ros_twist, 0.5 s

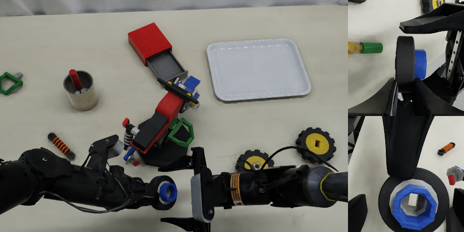R 161 3 105, 9 87 -48, 97 3 24, 88. L 150 39 123, 0 -72 -70, -17 -69 71, 18. Camera -6 20 737, 47 -5 -88, -4 -100 4

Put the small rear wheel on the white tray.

right_twist: {linear: {x: -0.002, y: -0.003, z: -0.001}, angular: {x: -0.01, y: 0.01, z: -0.01}}
right_gripper: {position: 0.025}
left_twist: {linear: {x: -0.003, y: 0.000, z: -0.001}, angular: {x: 0.00, y: 0.01, z: 0.00}}
left_gripper: {position: 0.000}
